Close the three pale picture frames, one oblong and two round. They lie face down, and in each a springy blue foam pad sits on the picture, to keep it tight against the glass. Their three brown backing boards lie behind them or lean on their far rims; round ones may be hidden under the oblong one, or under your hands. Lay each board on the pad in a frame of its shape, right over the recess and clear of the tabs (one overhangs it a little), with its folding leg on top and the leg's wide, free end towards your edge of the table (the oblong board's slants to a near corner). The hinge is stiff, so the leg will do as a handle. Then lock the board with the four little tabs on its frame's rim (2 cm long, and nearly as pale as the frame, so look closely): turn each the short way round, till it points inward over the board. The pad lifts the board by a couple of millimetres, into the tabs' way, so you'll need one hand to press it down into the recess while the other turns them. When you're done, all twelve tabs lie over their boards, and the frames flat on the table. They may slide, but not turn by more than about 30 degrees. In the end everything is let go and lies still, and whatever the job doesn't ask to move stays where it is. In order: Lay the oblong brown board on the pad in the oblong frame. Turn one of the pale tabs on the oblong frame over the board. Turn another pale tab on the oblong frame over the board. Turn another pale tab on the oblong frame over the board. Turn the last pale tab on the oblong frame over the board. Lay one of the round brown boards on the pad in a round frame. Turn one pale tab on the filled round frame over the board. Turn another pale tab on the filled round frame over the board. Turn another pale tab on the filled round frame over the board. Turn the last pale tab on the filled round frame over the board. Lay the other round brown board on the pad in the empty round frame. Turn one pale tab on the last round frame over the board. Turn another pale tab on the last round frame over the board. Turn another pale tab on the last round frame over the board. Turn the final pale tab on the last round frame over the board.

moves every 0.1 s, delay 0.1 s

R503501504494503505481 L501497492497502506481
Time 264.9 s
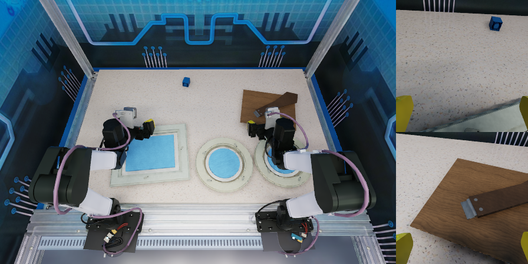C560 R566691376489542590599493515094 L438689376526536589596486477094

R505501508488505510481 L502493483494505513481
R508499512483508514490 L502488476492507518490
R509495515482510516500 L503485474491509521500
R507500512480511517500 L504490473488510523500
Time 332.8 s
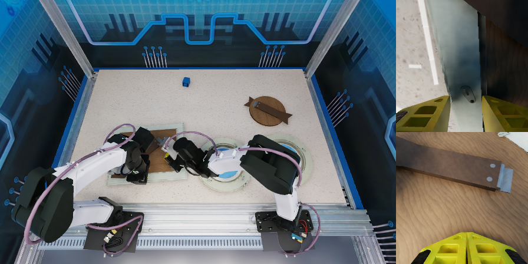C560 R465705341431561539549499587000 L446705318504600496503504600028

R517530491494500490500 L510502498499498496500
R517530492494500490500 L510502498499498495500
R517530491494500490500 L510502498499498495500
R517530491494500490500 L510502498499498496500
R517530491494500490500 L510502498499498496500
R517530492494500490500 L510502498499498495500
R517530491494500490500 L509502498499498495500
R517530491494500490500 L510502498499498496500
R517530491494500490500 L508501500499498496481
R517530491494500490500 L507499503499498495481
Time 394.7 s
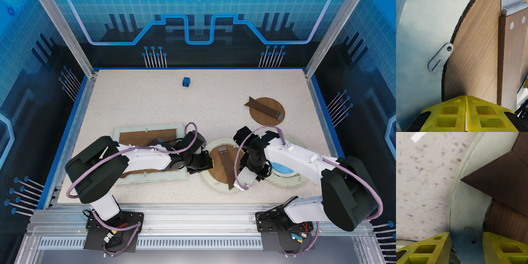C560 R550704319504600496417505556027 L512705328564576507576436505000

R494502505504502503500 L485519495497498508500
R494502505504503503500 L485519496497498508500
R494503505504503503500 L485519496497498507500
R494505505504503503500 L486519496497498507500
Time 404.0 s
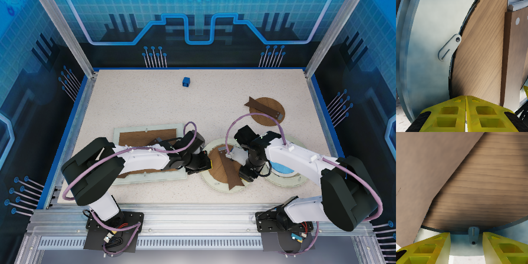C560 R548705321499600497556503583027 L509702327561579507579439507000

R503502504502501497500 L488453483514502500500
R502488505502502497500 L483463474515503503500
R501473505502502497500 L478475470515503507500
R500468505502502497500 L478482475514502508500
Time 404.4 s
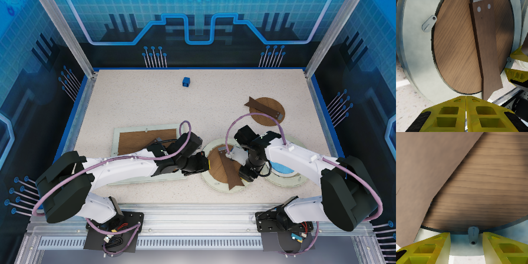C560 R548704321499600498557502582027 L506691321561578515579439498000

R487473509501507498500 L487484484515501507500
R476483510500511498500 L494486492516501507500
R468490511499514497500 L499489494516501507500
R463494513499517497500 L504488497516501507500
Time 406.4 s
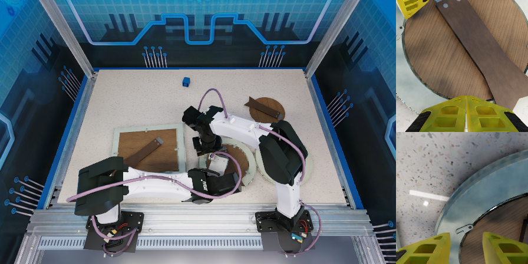C560 R506701341499600498598501518027 L519696316529580553594487468000

R501493497500543497500 L543495523512502502500
R501493497500545498500 L544497525512502503500
R501493497500546498500 L543498526512502503500
R501493497500545498500 L543498527511502503500
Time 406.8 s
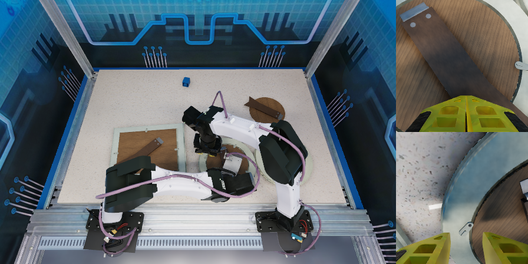C560 R506701340499600498596500472027 L532701321525577559593497464000

R501497497500533498500 L529498520509501502500
R501500497501520498500 L515499515507500501500
R501504497501510498500 L504502511504500501500
R501507497501505498500 L503504510503500500500
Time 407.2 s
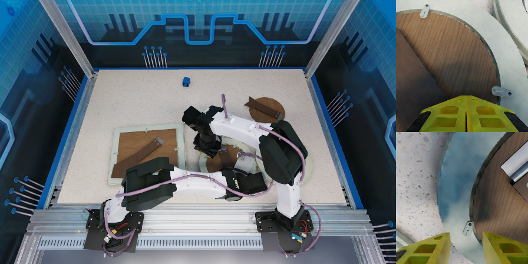C560 R506701340499600498586500449027 L539703324525574562593500463000

R501508497501503498500 L500511507501500502500
R499508499 L497516505500500503500
R499506499 L496516504499500504500
R499506499 L493519502498501505500
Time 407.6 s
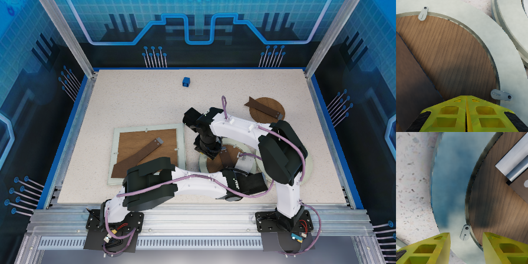C560 R507702340499600498584499446027 L540703325525573563593501463000

R500506498 L491522501497501507500
R500506498 L490525500497501508500
R500506498 L489527499496501508500
R499506498 L489527499496501508500
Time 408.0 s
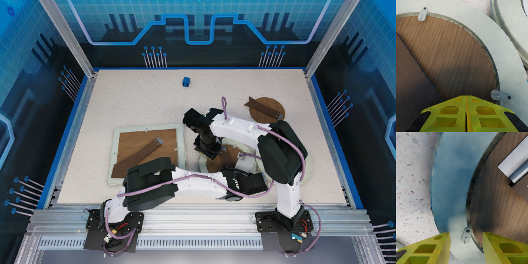C560 R507703340499600498584500446027 L540703325525573564593501462000

R499507498 L489527499496501508500
R500508498 L489527499496501508500
R500509498 L489526499496501508500
R500509498 L489526499496501508500
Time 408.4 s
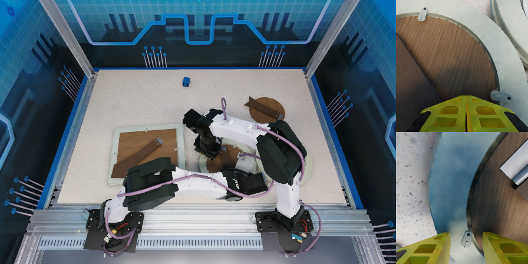C560 R507705340499600498584499446027 L540703325525573564593501462000

R499507499 L489526499496501508500
R499506499 L489526499496501508500
R499505499 L489526499496501508500
R499505499 L489526499496501508500
R499505499 L489526499496501508500
R499505498 L489526499496501508500
R500505499 L489526499496501508500
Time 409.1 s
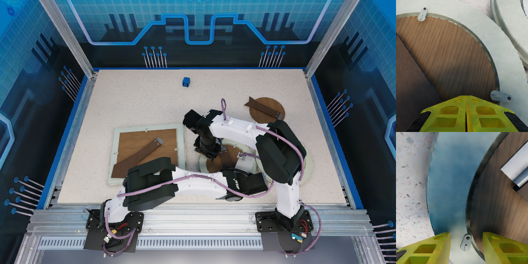C560 R507705340499600498584499446028 L540703325525573564593501462000

R500505499 L489527499496501508500
R500505499 L489526499496501508500
R500505498 L489526499496501508500
R501505498 L489526499496501508500
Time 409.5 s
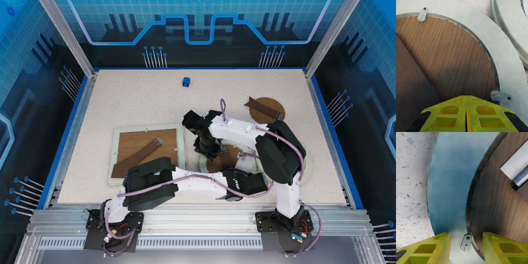C560 R507705340500600499584499445028 L540703325525573564593501462000

R501505498 L489526499496501508500
R501505498499500499481 L489526499496501508500
R501505498499500499481 L489526499496501508500
R503505497498500498490 L489526499496501508500
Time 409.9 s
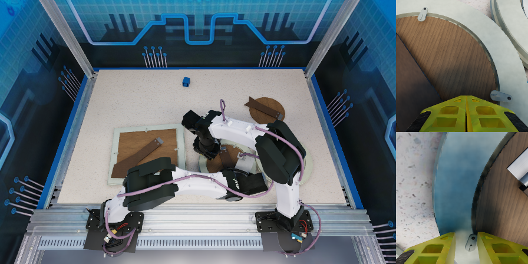C560 R506705340500600500584500445010 L540703325525573564593501463000

R502505497 L489526499496502508500
R501505498 L489526499496502508500
R501505498 L489526499496501508500
R501505498499477499500 L489527498495501508500
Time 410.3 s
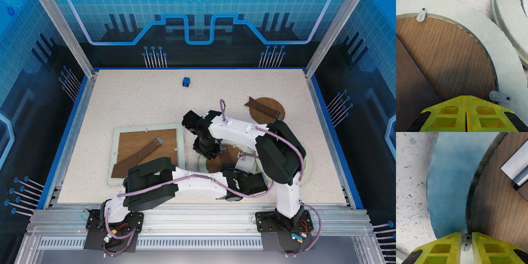C560 R506705340500600500584500445009 L540703325525573564593501462000

R502505498499455499500 L489527499495501508500
R502505498499437499500 L489526499495501508500
R502505499499427499500 L489526499495501508500
R502505499499422499500 L489526499495501508500
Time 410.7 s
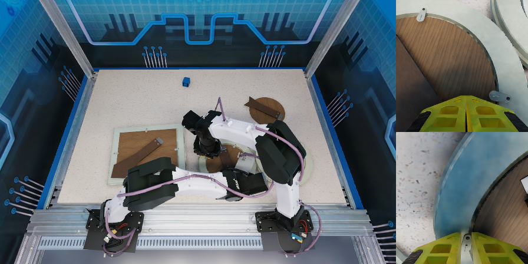C560 R507705340501600500598499479009 L540703325525573564593501462000

R503505499499419499500 L489526499495501508500
R503505499499418499500 L489526499495501507500
R503505499499417499500 L489526499495501507500
R503505499499417499500 L489526499495501508500
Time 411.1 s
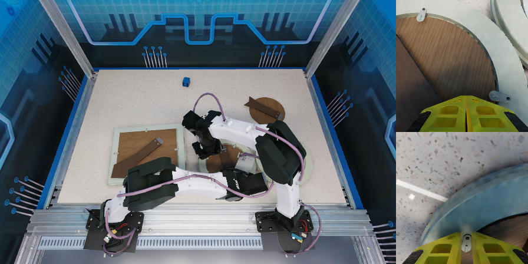C560 R507705340501600500581499558008 L540703325525573564593501462000

R503505499499417499500 L489526499495501508500
R503505499499439499500 L489526499495501508500
R503505498498461499500 L489526499495501508500
R503505498498479499500 L489526499495501508500
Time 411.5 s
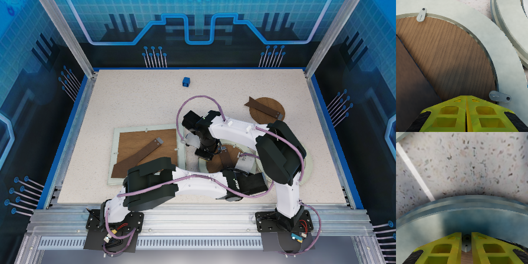C560 R507705340501600500536499593008 L540703325525573564593501462000

R503505498498488499500 L489526498495501508500
R503505498498493499500 L489526499495501507500
R503505498498495499500 L489526499495501508500
R503505498498496499500 L489526499495501508500
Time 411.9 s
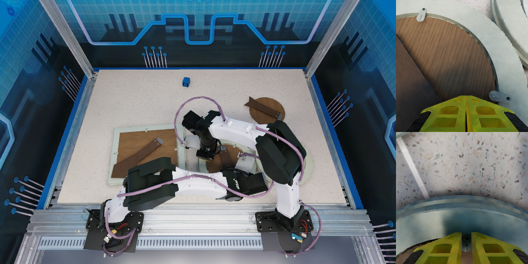C560 R508705340501600500525499597008 L540703325525573564593501462000

R503505498498497500500 L489526499495501508500
R503486499498497500517 L492516501497501505500
R503467498498498499517 L495507502498500503500
R506465485498498500510 L498492504499500502500
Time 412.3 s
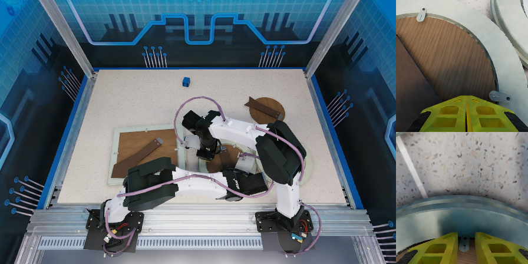C560 R508704340502600501524499597024 L540703325525573564593501462000

R509465474 L500478505500499500500
R512471469 L501472506
R510472476 L499466493
R506474488 L499460481501499497500
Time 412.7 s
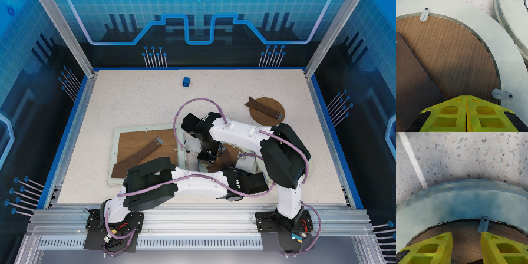C560 R509701335504600499522500598024 L539703325523574564592504462000

R505478494 L501460481501499495500
R505480494 L502456472502499494500
R505480494 L501456467502498492500
R505480495 L500456465503497492500
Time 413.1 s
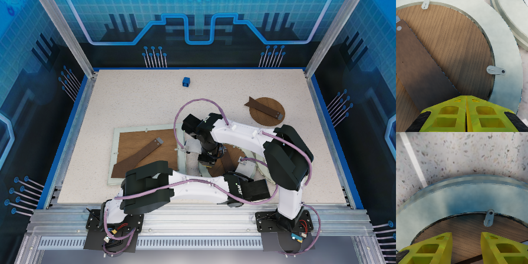C560 R509700334504600500522499598024 L537700318521575562592507461000

R504481495 L499455463503497492500
R502487497 L498456463503496492500
R501494498 L497456466502496492500
R504502485 L496457467502496492500
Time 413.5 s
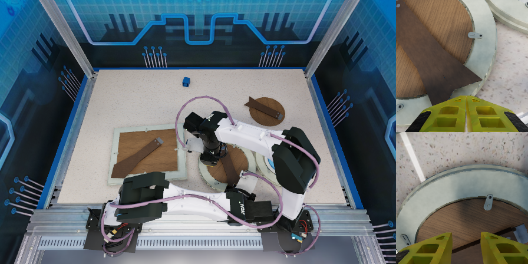C560 R511696333503600500522499597024 L536697304522575563591507460000

R507505473 L495457467502496493500
R511507461 L495457466502495493500
R502504473502500503500 L496461477502496493500
R498505477503501505500 L495465478502496494500
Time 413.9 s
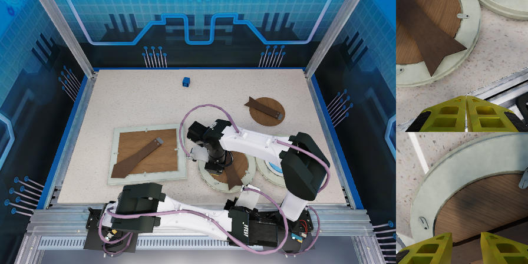C560 R517696321506600497521502598024 L536690290524574562591504460000

R497507479503502505500 L492468479502496495500
R500509475503501504500 L494467476502496495500
R498506477503501505500 L496470475502497495500
R494504489503502505500 L496476486503497497500
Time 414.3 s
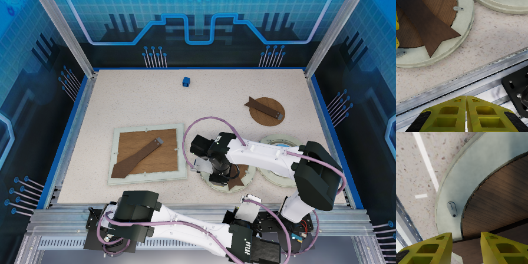C560 R520698313507600497521501598024 L535687282525574562592502461000

R491509498503502505500 L496482497503496498500
R489515504502502505500 L496487504503497499500
R490515504502501504500 L498489505503497499500
R489515504502500504500 L499490504503498499500
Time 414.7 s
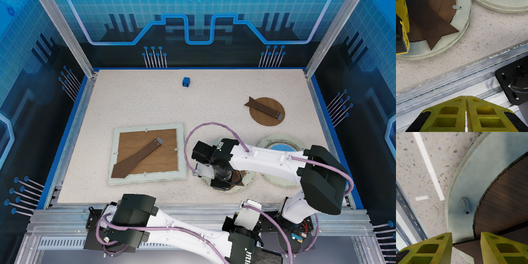C560 R520700310505600498523501597024 L534684279525574563593501462000

R489514505502500504500 L499489504503498499500
R490514504502499503500 L500491503502499499500
R491514504501499503500 L501494502
R491514504 L500497501
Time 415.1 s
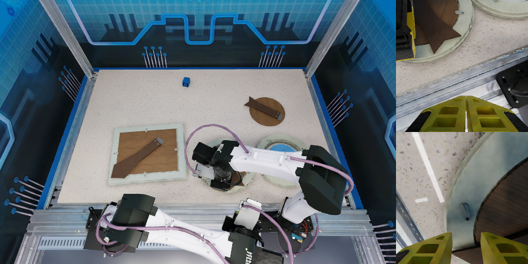C560 R520701310504600499523500597024 L534682280524572565593501463000

R491515503 L500498501
R492515503
R492516503
R492517503
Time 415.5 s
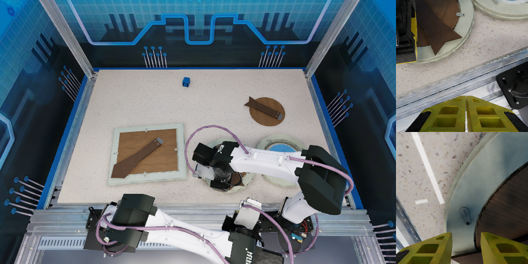C560 R520702310503600499523500597024 L534681280524572565593502464000

R492516503
R492514504
R492512504
R493511503
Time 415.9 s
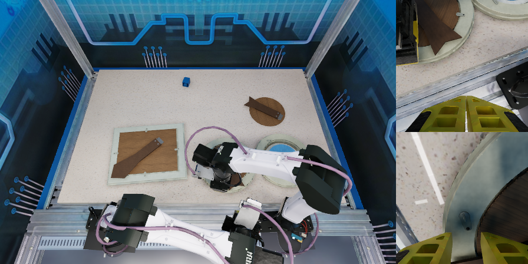C560 R519704310503600499523500597024 L534681280524572565593502464000

R493511503
R493511503
R494509502
R496505502
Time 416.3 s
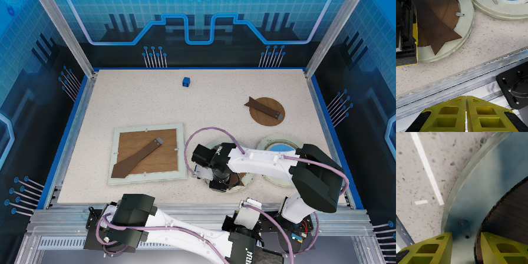C560 R519705311503600499523500597024 L534681280524572565593502464000

R497504501
R497504501
R496504502501500500484
R494504502501500500484
R495504503501522500492
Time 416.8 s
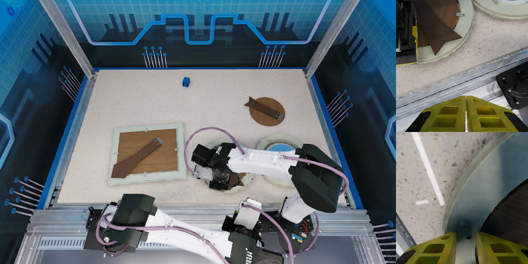C560 R518705311502600500523500597008 L534681280524572565593502464000

R497504501500543500500
R497504502500562500500
R497504502500571500500
R498504502500577500500
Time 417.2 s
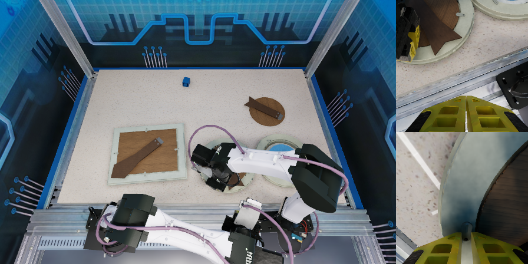C560 R518705311502600499557500582008 L534681280524572565593502464000

R499505502500579499500
R500505503500581499500
R500504503500581499500
R501505503500582499500
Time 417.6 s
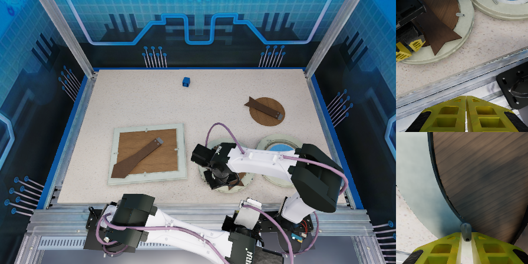C560 R518705311501600499599499514008 L534681280524572565593502464000

R501505503500582499500
R501505503500560499500
R501505502500538499500
R501504502500521499500
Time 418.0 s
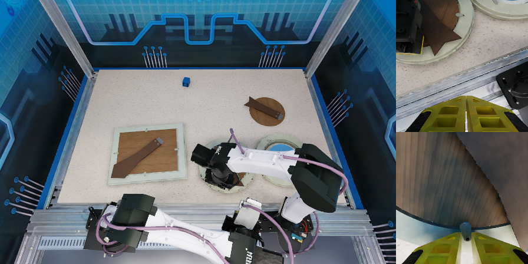C560 R517705311501600499591498459009 L534681280524572565593502464000

R501505502500512499500
R501505502500507499500
R501505502501505499500
R501505502501504499500
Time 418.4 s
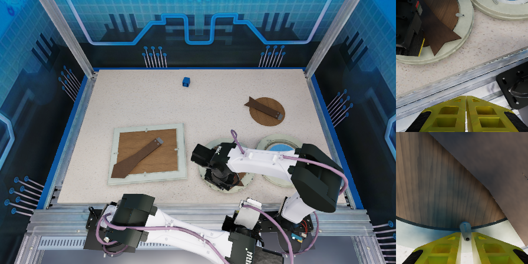C560 R517705311501600499586498449009 L534681280524572565593502464000

R501504503500503499500
R502504503
R502493504501503499540 L510501511501505499500
R503481504501503499540 L519501523502510498500
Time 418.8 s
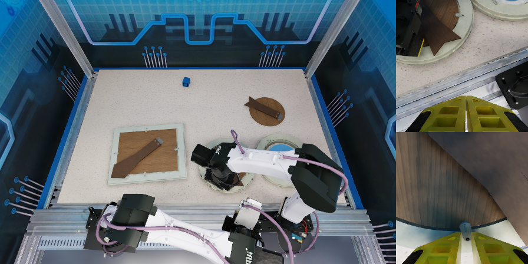C560 R518705311502600498585497448026 L534682280525572565593502462000

R500500500500500500540 L500500500500500500500
R500500500500500500527 L500500500500500500500
R501500499500500500517 L499497494
R506500499499500498505 L499500496
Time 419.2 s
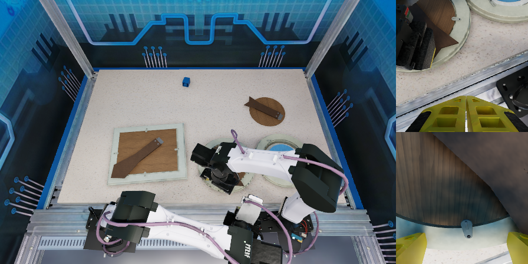C560 R516705311500600498585500448071 L535683283526572565592502461000

R508500499499500497500 L499500498
R508500499500500497500 L499500498
R508500499500500496500 L499500498
R511488502500502496500 L509497509501505499500
R514475504500504495500 L519495521503510497500
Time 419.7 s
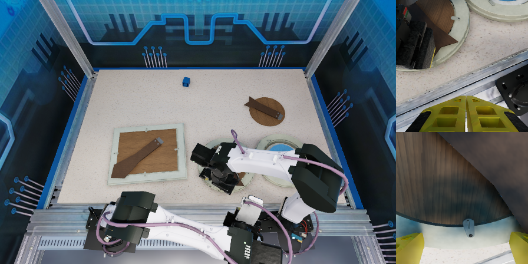C560 R516705311499600498585500448074 L535683283527572564592502460000

R513472504500503495500 L521495523503511497500
R517473514501508496500 L526493531503512495500
R521477524503512498500 L532492533504515494500
R526480531503515499500 L536493535505518493500
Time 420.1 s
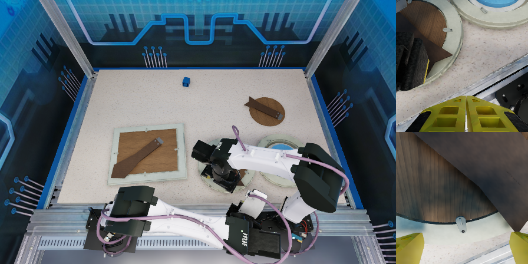C560 R520702313503600496582495443074 L540684291534570563587504450000

R519482524503511499500 L530492525504514494500
R518483524504511500500 L532490524504515493500
R519484527504511500500 L535489525505516492500
R523484534505514500500 L537492532506518491500
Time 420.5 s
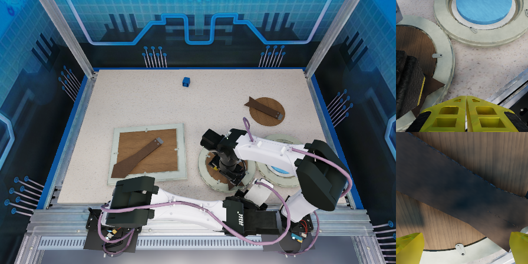C560 R526701320503600495573494432074 L548685299543567561579504439000

R518484528504511500500 L530491527505514492500
R517484529505511500500 L523490515503510493500
R520485533504513500500 L517491502502507494500
R523486535504514499500 L512494499501505495500
